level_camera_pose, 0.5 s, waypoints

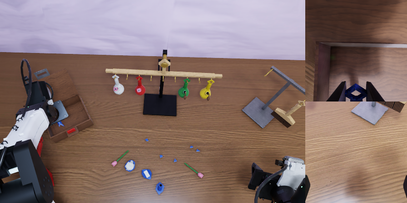R 360 666 131, 16 63 76, 98 0 -21, 96. L -357 777 357, -23 89 40, 87 0 50, 24. Camera 849, 2 88 47, 100 -2 0
R590666283516563576598500479096 L411694339477589540587500550024

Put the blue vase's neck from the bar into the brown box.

L411699337480591536587500550018
